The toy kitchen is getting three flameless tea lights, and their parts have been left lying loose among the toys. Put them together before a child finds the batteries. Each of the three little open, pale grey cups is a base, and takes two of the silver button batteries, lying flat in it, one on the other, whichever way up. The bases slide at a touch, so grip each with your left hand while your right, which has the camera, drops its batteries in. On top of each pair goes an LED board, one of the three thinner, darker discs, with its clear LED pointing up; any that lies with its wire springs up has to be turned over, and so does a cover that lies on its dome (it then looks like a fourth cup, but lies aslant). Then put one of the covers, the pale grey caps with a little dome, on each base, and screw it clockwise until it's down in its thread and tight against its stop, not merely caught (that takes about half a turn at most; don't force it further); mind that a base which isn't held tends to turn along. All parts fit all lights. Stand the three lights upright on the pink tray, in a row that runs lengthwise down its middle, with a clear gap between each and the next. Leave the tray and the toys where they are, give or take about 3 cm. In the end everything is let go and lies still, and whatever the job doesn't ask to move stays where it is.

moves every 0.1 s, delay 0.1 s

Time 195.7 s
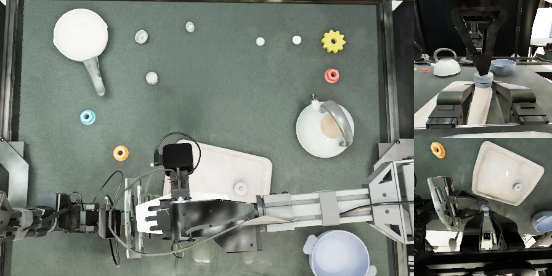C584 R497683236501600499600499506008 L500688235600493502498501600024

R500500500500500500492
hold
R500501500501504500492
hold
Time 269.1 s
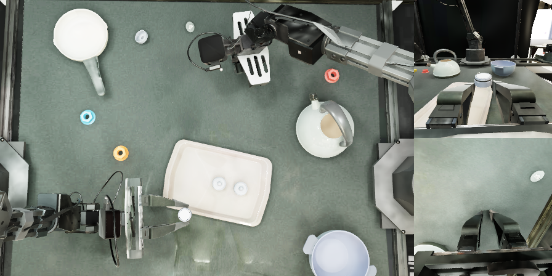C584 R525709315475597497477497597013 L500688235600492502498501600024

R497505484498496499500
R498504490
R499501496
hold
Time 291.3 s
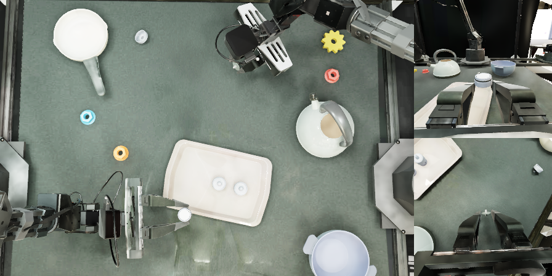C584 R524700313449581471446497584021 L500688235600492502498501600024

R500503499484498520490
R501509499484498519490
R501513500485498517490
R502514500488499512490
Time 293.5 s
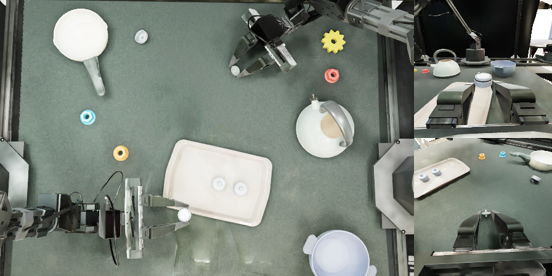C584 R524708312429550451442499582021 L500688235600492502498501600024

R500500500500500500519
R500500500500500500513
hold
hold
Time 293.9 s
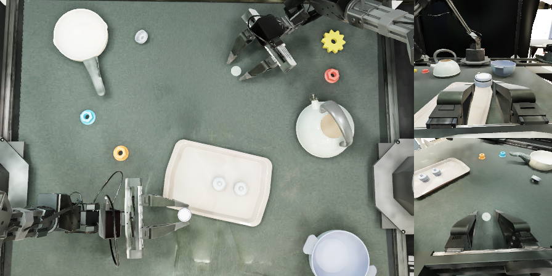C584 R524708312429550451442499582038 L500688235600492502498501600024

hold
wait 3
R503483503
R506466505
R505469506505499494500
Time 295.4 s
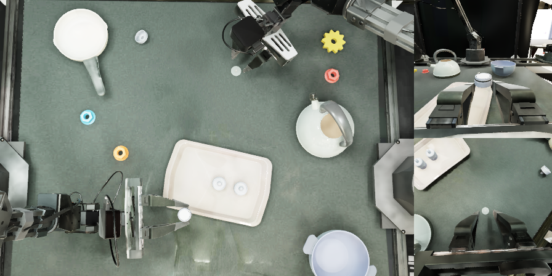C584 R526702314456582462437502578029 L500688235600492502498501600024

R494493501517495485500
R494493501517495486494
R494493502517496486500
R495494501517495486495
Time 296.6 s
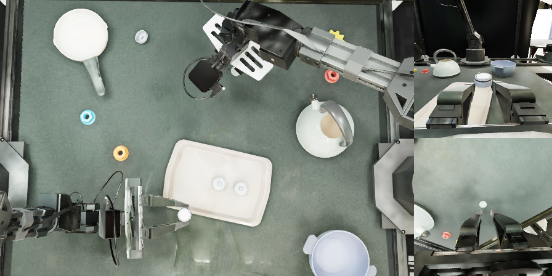C584 R524702315500600499428500570017 L500688235600492502498501600024

R502511496
R502511496
R502509497
R501506497
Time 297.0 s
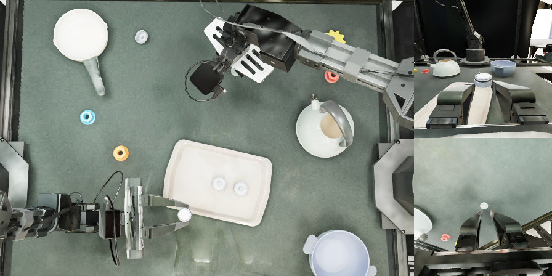C584 R525705315500600500428500570017 L500688235600492502498501600024

R501504498
R501503498
R501503498
R501503498
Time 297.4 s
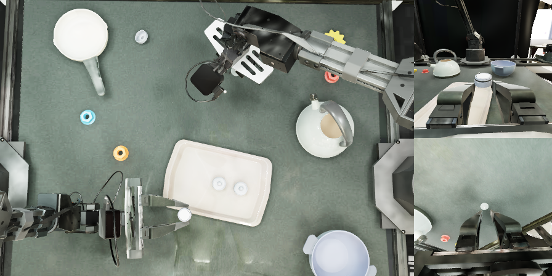C584 R525706315500600500428500570017 L500688235600492502498501600024

R500502498
R499501498
R499500498
hold
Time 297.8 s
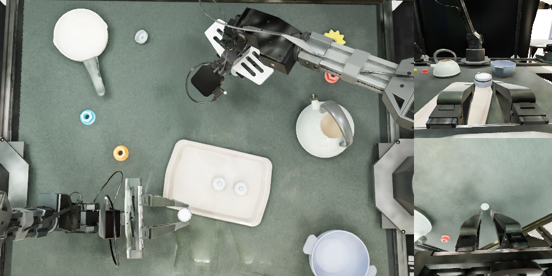C584 R525706314500600500428500570017 L500688235600492502498501600024

hold
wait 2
R501504499
R501506499
R501508499
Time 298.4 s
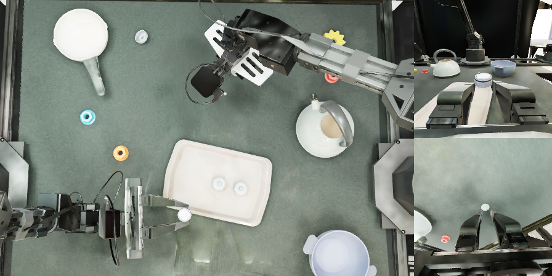C584 R525707314500600500428500570017 L500688235600492502498501600024

R500506500
R500507500
R500507500
R500507500
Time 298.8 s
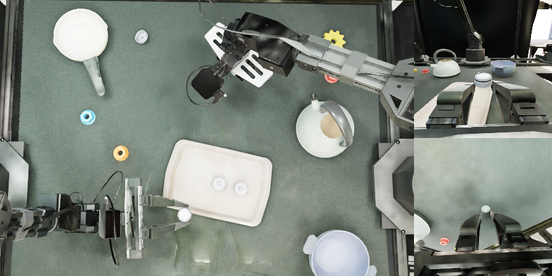C584 R526709314500600500428500570017 L500688235600492502498501600024

R500504500
R500502500
hold
hold
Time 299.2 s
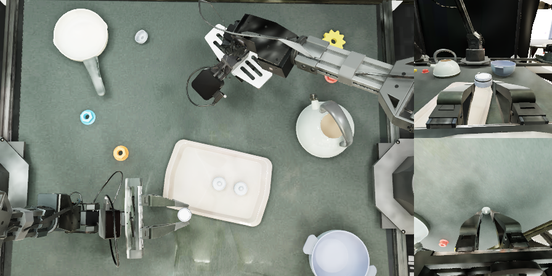C584 R526710314500600500428500570017 L500688235600492502498501600024

R500503500
R500506500
R500505501500500500483
R500503500500500500483
R501503500500500499493
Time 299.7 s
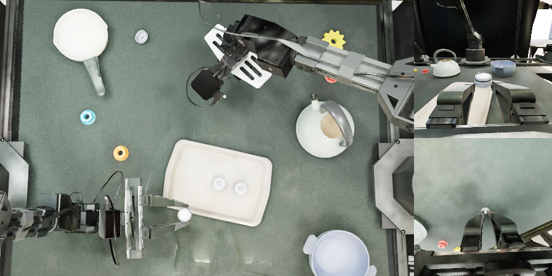C584 R525711314500600501428499570005 L500688235600492502498501600024

R501503500
R501503500
R501503500
R500484497
R500465495
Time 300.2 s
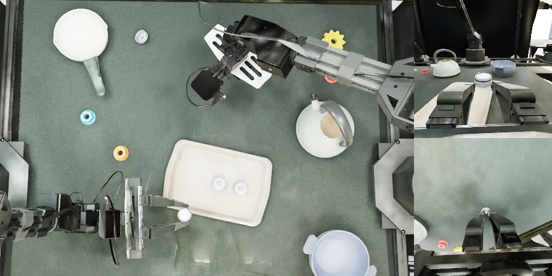C584 R525711314500600501428500570003 L500688235600492502498501600024

R492455478500494501497
R481449464501488503497
R478457458502486503497
R479466458501487503497
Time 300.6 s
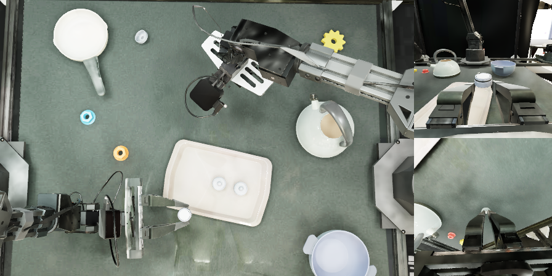C584 R524701305503600499424503565003 L500688235600492502498501600024

R481471463501488503497
R486477477501492503497
R486477478501492503497
R485475474501491504497
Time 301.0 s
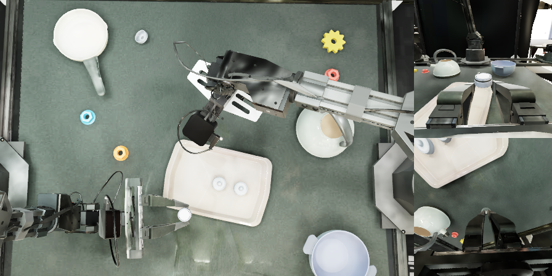C584 R519696292504600500416503555003 L500688235600492502498501600024

R482471467501489504497
R485476474501491504497
R486476474501491503497
R486475473500490503497
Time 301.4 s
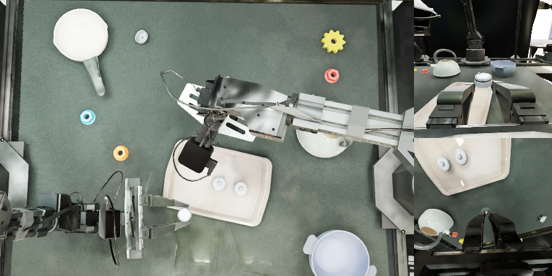C584 R515691282503600500411503545003 L500688235600492502498501600024

R483473468500489503497
R486477474500491504497
R486477473500491504497
R485476471500491503497
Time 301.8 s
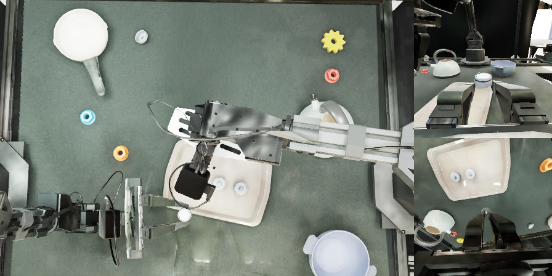C584 R512687272503600500407503535003 L500688235600492502498501600024

R483473467500490503497
R487480473500491503497
R487484473500491502497
R486482471500490501497
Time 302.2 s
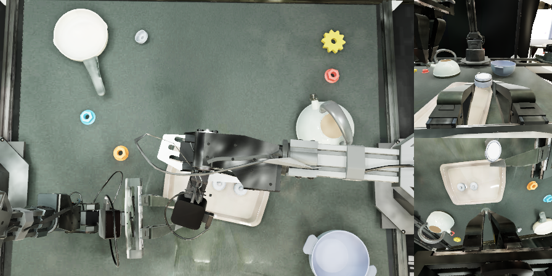C584 R508681261501600500403501526003 L500688235600492502498501600024

R484480467500489501497
R487484472500491502497
R488484473500491502497
R486481471500490502497
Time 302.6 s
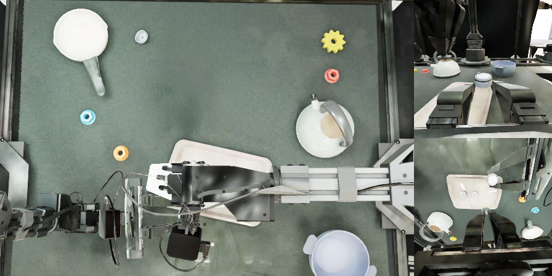C584 R504677251501600501401501515003 L500688235600492502498501600024

R485480467500490501497
R489483473500491502497
R490494478500492502497
R490502482500494502497
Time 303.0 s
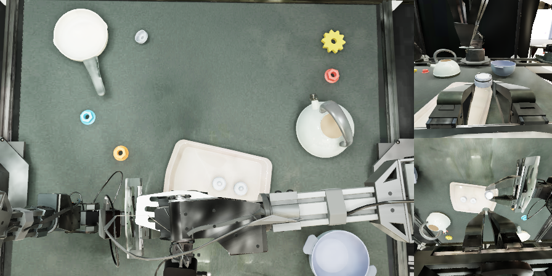C584 R500673241502600501400502505003 L500688235600492502498501600024

R490506483500494502497
R493502489500496502497
R495502494499497502497
R496503499
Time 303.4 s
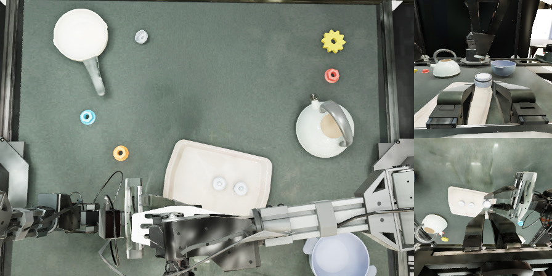C584 R499676236502600501400502500003 L500688235600492502498501600024

R497505501
R498507501
R499506502
R499506502
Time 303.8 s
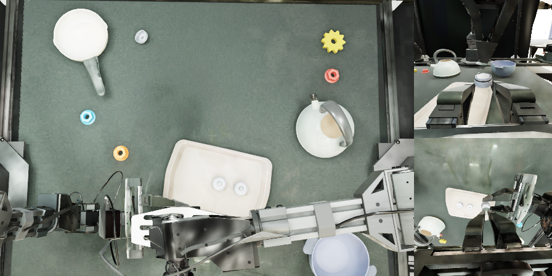C584 R498679235500600501400500500003 L500688235600492502498501600024

R500507501
R499506501
R499502501
R500499502
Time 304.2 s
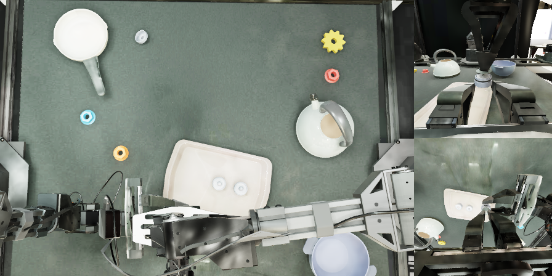C584 R498681235500600501400500500003 L500688235600492502498501600024

R500498501
R500498502
R499497502
R499497502
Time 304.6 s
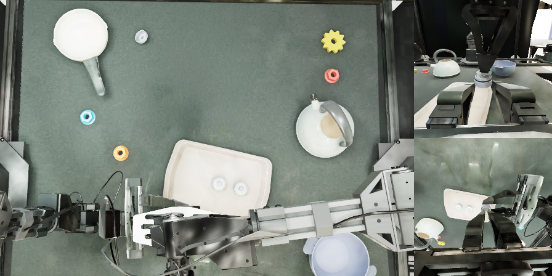C584 R498682235501600501400501499003 L500688235600492502498501600024

R500497502
R499498502
R499498502
R499498502
R500498501
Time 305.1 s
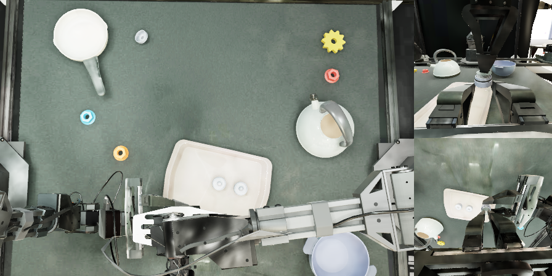C584 R498682235501600500400501499003 L500688235600492502498501600024

R500498500
R500498500
R500498500
R500498500
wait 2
R500499500500500500515
R500499500500500500515
R500499500500500500511
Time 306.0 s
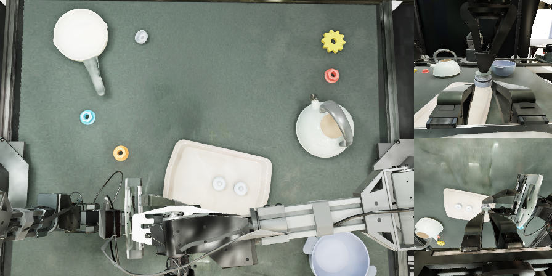C584 R498682236500600500400500499010 L500688235600492502498501600024

hold
hold
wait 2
R499480500
R499461500
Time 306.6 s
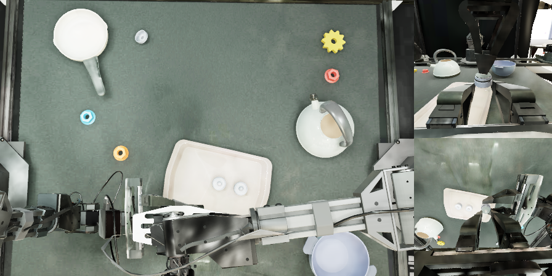C584 R498682236500600500400500499016 L500688235600492502498501600024

R496459509497505501500
R494469517495510501500
R491488529492516501500
R490504535490519501500
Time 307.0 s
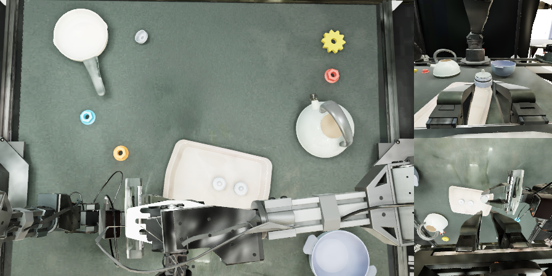C584 R497668239499600496400499505016 L500688235600492502498501600024

R488515537488520501506
R488519537488521501506
R489522536488521501506
R490523535488520502500
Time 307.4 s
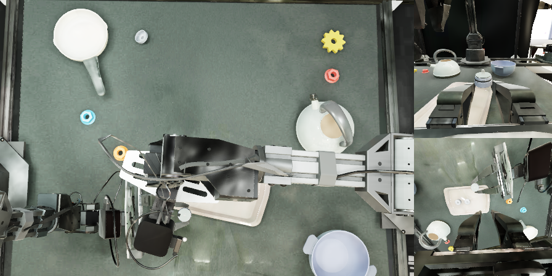C584 R493669252492598484404497529022 L500688235600492502498501600024

R490524535488520503500
R489522535488521504500
R488520534489521505505
R489518534489520505505
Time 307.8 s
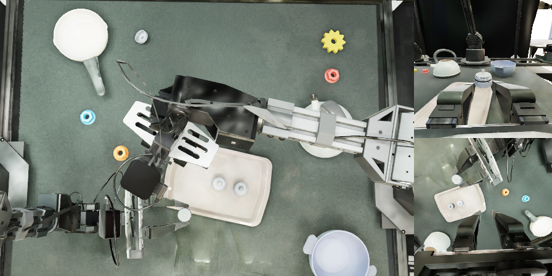C584 R490674265482595474414498551025 L500688235600492502498501600024

R489518534489520506505
R489519535489521506500
R489519536490521507500
R489518536491521508500
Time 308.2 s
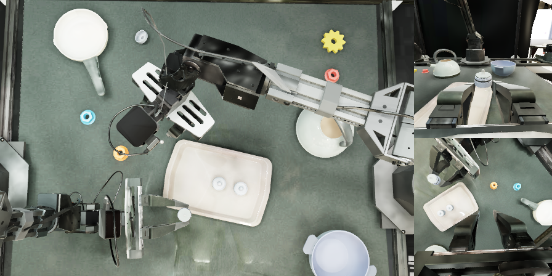C584 R487678276469590469426498568030 L500688235600492502498501600024

R489519535491521508505
R488517536492521509505
R489516536492521509506
R489517536493521510500
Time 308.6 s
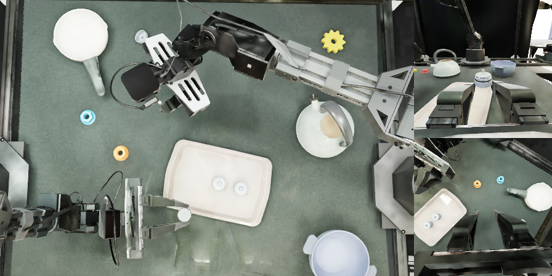C584 R483682289452583471445497583034 L500688235600492502498501600024

R489519536493521510500
R489521537494521510500
R489521538495521510500
R490523537495521510500
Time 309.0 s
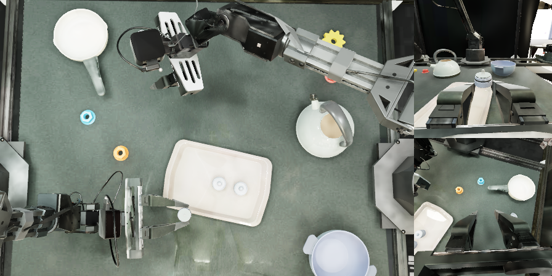C584 R478685304433572482470496595037 L500688235600492502498501600024

R490522537496520510507
R490524538496521510507
R491524538497521511506
R491524537498521510500
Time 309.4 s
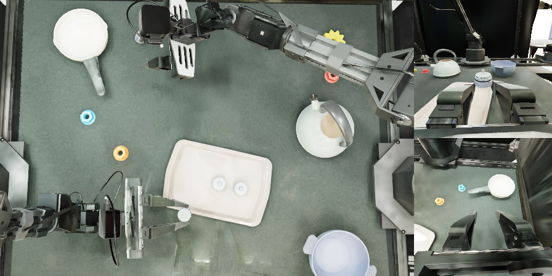C584 R474689317420560497493496600043 L500688235600492502498501600024

R495520525497515506500
R496521521497513505500
R496521520499512505500
R496522520499513505500
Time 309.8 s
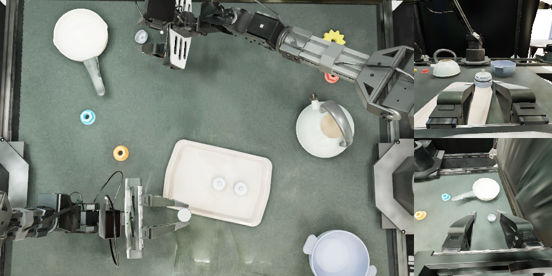C584 R472692326415551512511496599045 L500688235600492502498501600024

R499519514497510503500
R500520507497506501500
R501523502497502500500
R501524501
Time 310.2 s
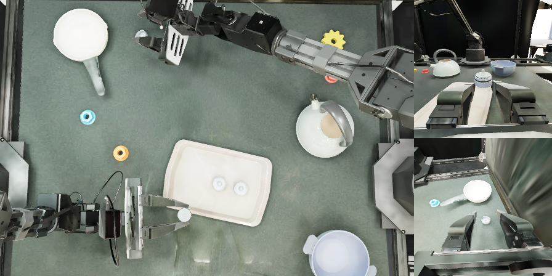C584 R471695331414546520521496598045 L500688235600492502498501600024

R501522501
R501521501498501499500
R501520501
R500519500
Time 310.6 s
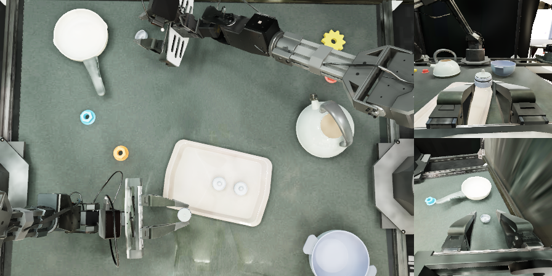C584 R471699332414546521522497598045 L500688235600492502498501600024

R501517501499501499500
R500513500
R501511500
R501512499
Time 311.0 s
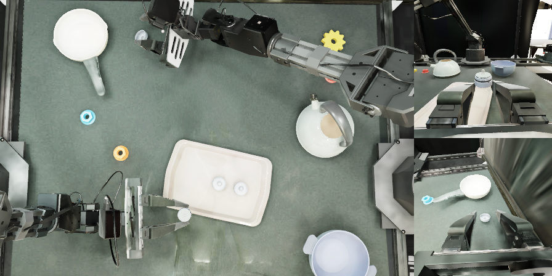C584 R471701332414546521522497597045 L500688235600492502498501600024

R500510499
R500510499
R500507499
R500503499
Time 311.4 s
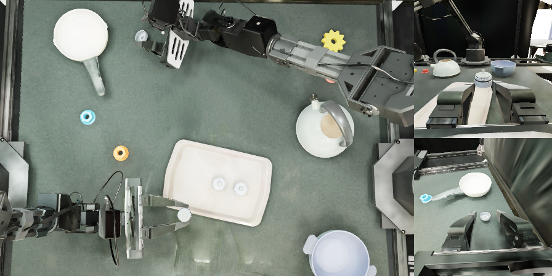C584 R471703332414547521523497597045 L500688235600492502498501600024

hold
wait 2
R499505500
R498509499
R498510500
